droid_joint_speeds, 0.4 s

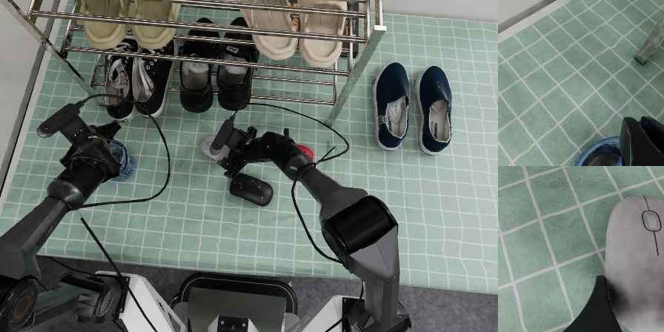R joints 36 126 -82 45 29 -70, 367 58 28, 18 54 -82, 94 -34 -2, 57. L joints -9 85 -46 57 41 -97, 338 370 139, 46 50 -73, 73 -68 -1, 6. Camera 75 -18 869, 30 2 -95, 10 -100 1

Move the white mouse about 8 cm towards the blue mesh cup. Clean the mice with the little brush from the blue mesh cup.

[-0.08, -0.33, 0.21, -0.30, 0.41, 0.53, 0.83, -0.02, -0.23, -0.46, -0.45, 0.43, 0.65, 1.00]
